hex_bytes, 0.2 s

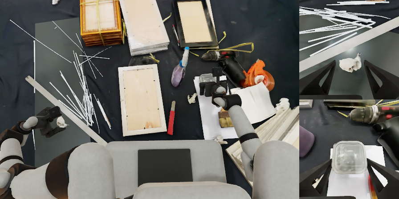R 332 901 411, -8 74 67, 99 0 12, 89. L -406 914 209, 45 86 23, 45 1 -89, 78. Camera 942, 2 94 34, 100 -3 0

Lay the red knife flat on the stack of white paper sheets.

80D80480380980380200A8017FE7FC7FD80B7FA1C9
